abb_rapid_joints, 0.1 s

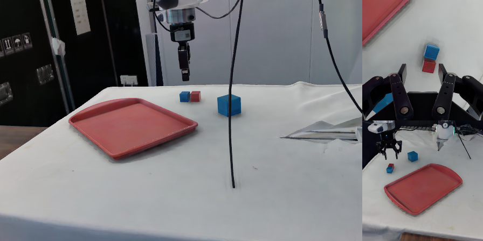R joints 0 31 -30 -111 22 136 -55, 550 -285 92, 0 1 -100, 21 -98 -1, 58. Camera 245 758 382, 29 -88 -38, -96 -27 -10
MoveAbsJ [0.4,31.2,-29.6,-110.8,22.4,135.9,-55.1], vmax, fine, tool0;
g_MoveTo 58.4;

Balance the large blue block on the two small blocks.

MoveAbsJ [3.9,21.0,-30.4,-125.7,17.3,142.7,-63.3], vmax, fine, tool0;
g_MoveTo 73.0;
